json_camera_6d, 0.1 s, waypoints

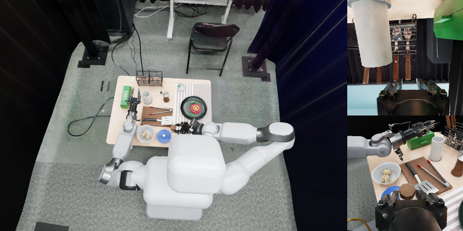R 0 85 1246, -71 -1 70, 42 -81 42, 39. L -274 -205 1337, 11 -98 18, -99 -11 0, 34. Camera 1351, 1 -35 -94
{"right": {"position": [0.000, 0.085, 1.246], "rotation": [-0.562, -0.593, -0.576, 0.420, -0.805, 0.419], "gripper": 0.039}, "left": {"position": [-0.274, -0.205, 1.337], "rotation": [-0.017, 0.183, 0.983, -0.994, -0.112, 0.004], "gripper": 0.034}}

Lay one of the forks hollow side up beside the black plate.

{"right": {"position": [0.023, 0.114, 1.246], "rotation": [-0.593, -0.549, -0.588, 0.382, -0.836, 0.395], "gripper": 0.000}, "left": {"position": [-0.275, -0.206, 1.336], "rotation": [-0.014, 0.186, 0.982, -0.993, -0.116, 0.008], "gripper": 0.034}}
